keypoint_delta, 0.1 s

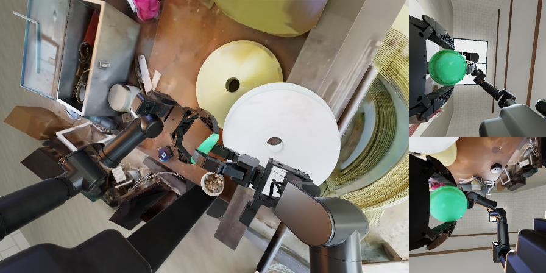R -202 435 -85, -94 0 33, 0 -100 -1, 100. L -180 428 -88, 77 -24 -59, -61 0 -79, 102. Camera 707, -39 91 -11, 92 40 0

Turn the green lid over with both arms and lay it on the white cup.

R502501499499478499499523500 L497501502498501496503502503
